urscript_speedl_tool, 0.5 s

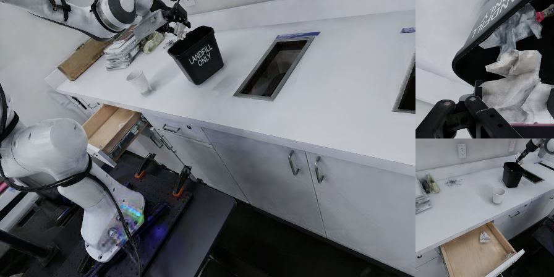R -245 314 942, 30 85 43, -94 19 28, 63. Camera 533, -29 66 69, 91 41 0

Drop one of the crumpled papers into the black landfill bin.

speedl(in_tool([0.001, 0.000, 0.113, 0.00, 0.00, 0.00]), a=5)
rq_move(188)
